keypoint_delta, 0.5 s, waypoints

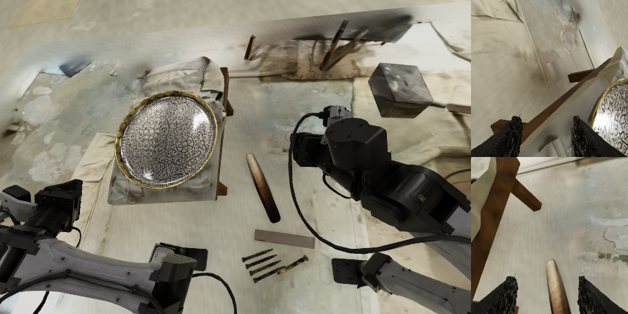R 111 427 248, -32 54 78, 91 40 9, 45. L -460 418 138, -25 54 80, 47 -66 59, 38. Camera 765, -11 89 43, 99 13 0

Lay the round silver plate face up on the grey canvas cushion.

R500500500500500500500500500 L502503500514492505513503504
